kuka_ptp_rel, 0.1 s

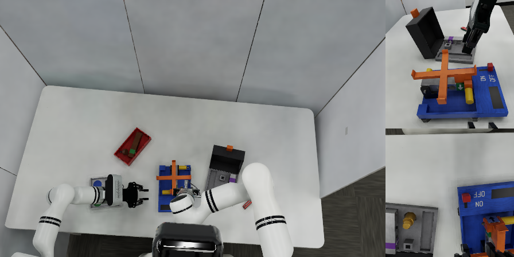R joints 91 106 -154 -95 -123 -82 114, 292 10 126, 36 1 -93, -1 100 1, 30. L joints -2 -96 97 82 95 70 -83, 274 166 81, 18 -68 -71, -98 -9 -17, 25. Camera 53 -22 1323, 37 2 -93, 6 -100 0

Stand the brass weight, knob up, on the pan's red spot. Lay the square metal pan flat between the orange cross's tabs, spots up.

R: PTP_REL {A1 -1.84, A2 -2.20, A3 -0.47, A4 -2.59, A5 -0.17, A6 -0.02, A7 0.92}
L: PTP_REL {A1 0.51, A2 1.54, A3 -0.61, A4 0.04, A5 -0.35, A6 0.88, A7 -0.18}
L: GRIP(25.0)
